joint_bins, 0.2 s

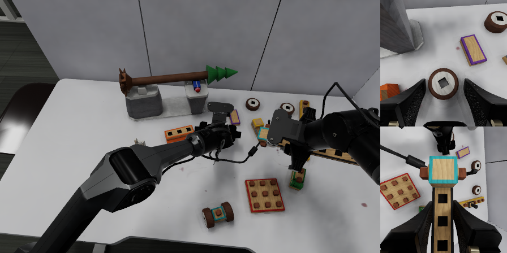R joints 17 87 -65 -2 49 -63, 345 -216 191, 42 11 -90, 90 -22 39, 31. L joints -46 145 -116 40 43 -69, 477 -51 22, 61 -1 -79, -3 -100 -1, 66. Camera 13 -10 697, 57 6 -82, 11 -99 0

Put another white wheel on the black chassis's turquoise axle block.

128 128 128 128 128 128 1 128 130 125 128 128 129 165
